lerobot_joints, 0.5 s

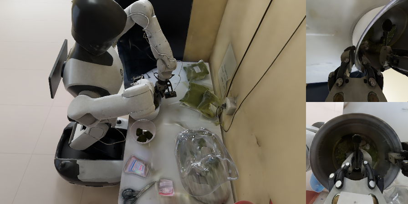R joints -139 82 138 -122 10 -4 19, 230 66 113, -8 47 -88, 98 20 2, 14. L joints 130 85 -114 -105 -44 -24 -30, 328 88 109, -18 -19 -97, -87 -43 24, 7. Camera 311 -726 1147, -1 59 -81, 100 3 1
{"right_j1.pos": -139.3, "right_j2.pos": 81.7, "right_j3.pos": 137.8, "right_j4.pos": -121.6, "right_j5.pos": 10.3, "right_j6.pos": -3.9, "right_j7.pos": 19.5, "right_grip.pos": 11, "left_j1.pos": 130.3, "left_j2.pos": 84.8, "left_j3.pos": -114.5, "left_j4.pos": -104.7, "left_j5.pos": -44.3, "left_j6.pos": -23.7, "left_j7.pos": -30.3, "left_grip.pos": 6}

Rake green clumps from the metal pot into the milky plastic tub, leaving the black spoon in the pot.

{"right_j1.pos": -143.7, "right_j2.pos": 86.6, "right_j3.pos": 137.5, "right_j4.pos": -117.8, "right_j5.pos": 10.2, "right_j6.pos": -1.3, "right_j7.pos": 21.7, "right_grip.pos": 0, "left_j1.pos": 130.3, "left_j2.pos": 84.8, "left_j3.pos": -114.5, "left_j4.pos": -104.7, "left_j5.pos": -44.3, "left_j6.pos": -23.7, "left_j7.pos": -30.3, "left_grip.pos": 0}
